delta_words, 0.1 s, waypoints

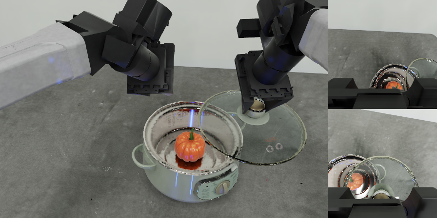R 195 382 421, -4 88 47, 100 0 8, 42. L -12 370 461, 27 67 69, 96 -17 -21, 46. Camera 601, 0 67 74, 100 0 0

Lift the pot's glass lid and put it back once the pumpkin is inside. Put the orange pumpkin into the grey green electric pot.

R left 32 up 4 away 6 ccw 4 close 42 L left 34 down 4 away 14 tipnear 1 cw 1 tipleft 1 open 5
